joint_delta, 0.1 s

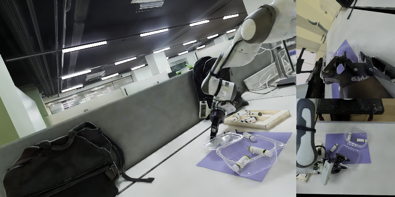R joints -28 74 13 -61 38 93 100, 636 -15 42, -17 87 -47, 59 -29 -75, 57. Camera 70 576 393, 86 -51 -6, -49 -79 -37

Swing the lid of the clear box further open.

R495456499424506537470501
